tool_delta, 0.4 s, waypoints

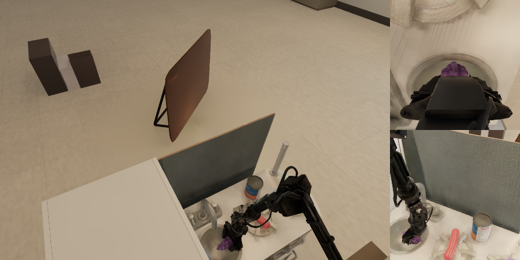R 121 876 316, -19 97 -13, 43 -3 -90, 38. Camera 891, 0 71 71, 100 0 0

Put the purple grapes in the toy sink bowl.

R496496525501500497462
